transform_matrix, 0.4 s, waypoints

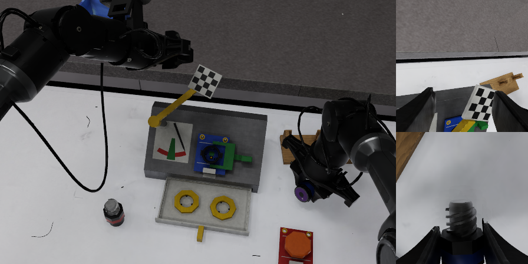R 432 -185 40, 1 2 -100, -66 -76 -3, 34. L 509 82 262, 59 -47 -65, -22 -87 43, 50. Camera 18 -46 758, 57 10 -81, 18 -98 0
right matrix: 0.755 -0.655 0.013 0.432 -0.655 -0.755 0.024 -0.185 -0.006 -0.027 -1.000 0.040; gripper: 0.034
left matrix: 0.775 -0.224 0.591 0.509 0.108 -0.874 -0.474 0.082 0.623 0.431 -0.653 0.262; gripper: 0.050

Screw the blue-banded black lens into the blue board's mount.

right matrix: 0.639 -0.752 0.161 0.447 -0.763 -0.594 0.256 -0.125 -0.096 -0.286 -0.953 0.118; gripper: 0.000
left matrix: 0.893 -0.160 0.420 0.423 0.149 -0.775 -0.614 0.017 0.424 0.611 -0.668 0.259
